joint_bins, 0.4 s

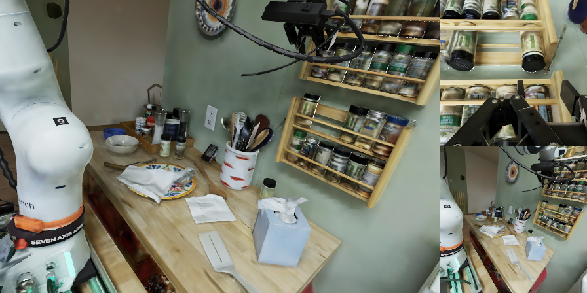R joints 1 -19 -20 -111 11 130 -26, 573 -190 542, 63 2 -78, -1 100 2, 46. Camera -81 -524 514, 69 63 -37, 71 -68 17

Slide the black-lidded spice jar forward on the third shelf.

128 135 123 135 137 134 120 136
